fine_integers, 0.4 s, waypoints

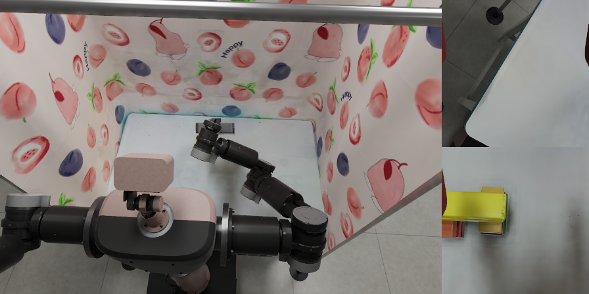R 540 -115 167, 54 0 -84, 1 -100 0, 106. L 262 479 362, 58 -5 -82, 46 -80 38, 106. Camera -209 -175 1231, 53 3 -85, 6 -100 0
53974,-11513,16654,30119,242,8922,10600,26246,47925,36196,26556,8516,8203,10600

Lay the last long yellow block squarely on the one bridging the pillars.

53983,-11721,16862,30173,226,8936,10597,26246,47925,36196,26556,8516,8203,10600
